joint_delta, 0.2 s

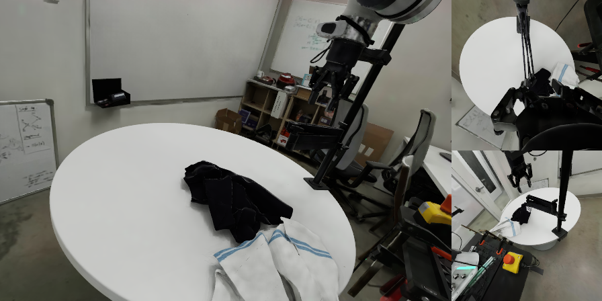R joints 10 10 -34 -129 8 137 -85, 491 -216 311, 1 1 -100, -84 55 0, 62. Camera 376 449 387, 43 -80 -41, -79 -56 26

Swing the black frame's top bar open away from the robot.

R477575517544544515436501
